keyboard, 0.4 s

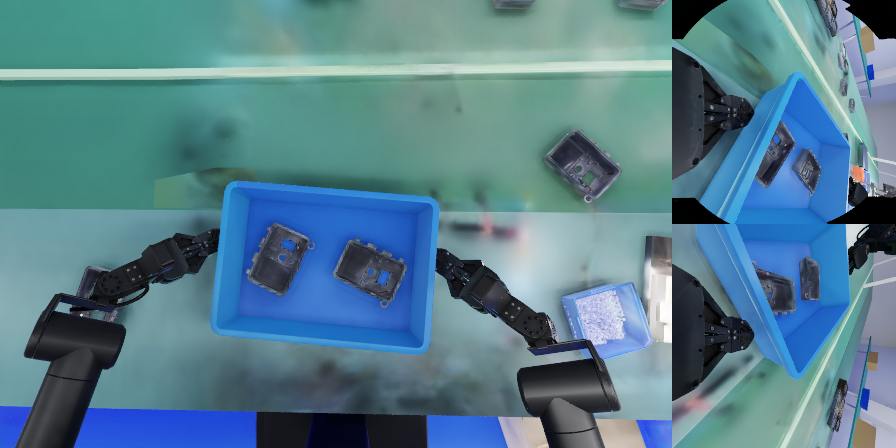R 183 833 1, -58 64 50, 61 -7 79, 0. L -259 834 37, 65 64 41, 48 7 -88, 0. Camera 881, -3 100 7, 100 3 0

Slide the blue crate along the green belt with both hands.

R> d1 f1 w18 L> d1 r1 w16
